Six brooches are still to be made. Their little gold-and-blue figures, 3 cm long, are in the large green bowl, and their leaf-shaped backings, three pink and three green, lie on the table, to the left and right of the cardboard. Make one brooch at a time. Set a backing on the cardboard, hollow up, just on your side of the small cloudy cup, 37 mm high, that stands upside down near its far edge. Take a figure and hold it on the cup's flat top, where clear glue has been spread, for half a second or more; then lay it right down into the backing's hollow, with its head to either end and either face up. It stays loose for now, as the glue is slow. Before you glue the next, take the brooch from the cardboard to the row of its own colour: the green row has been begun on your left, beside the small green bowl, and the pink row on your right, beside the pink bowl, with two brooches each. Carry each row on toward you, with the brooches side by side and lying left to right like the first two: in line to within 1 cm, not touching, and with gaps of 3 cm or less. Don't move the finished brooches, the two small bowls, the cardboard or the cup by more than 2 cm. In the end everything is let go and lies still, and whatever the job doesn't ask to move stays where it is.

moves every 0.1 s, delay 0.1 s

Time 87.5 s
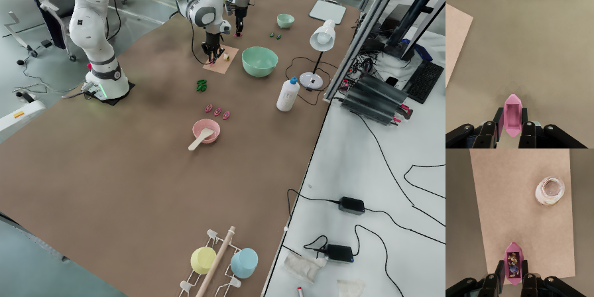C555 R497710552500600499591499458025e425564504 L538710626500600500487500599025e520554697

R488490466 L485497476500486500490
R488490464 L484499474500486501490
R489489463 L484502474501484501490
R489489458 L483503470501482501490
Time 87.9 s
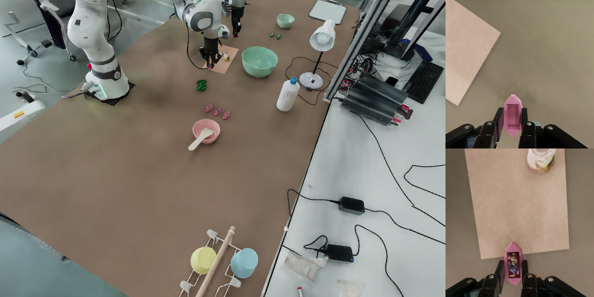C555 R495710540500600499591500458025e422561500 L532708620501600499474501597025e518554695

R491489466 L486504474501486501490
R491490464 L484505472501486502490
R491490462501502500490 L484506472501485502490
R490490457 L483506469501483501490
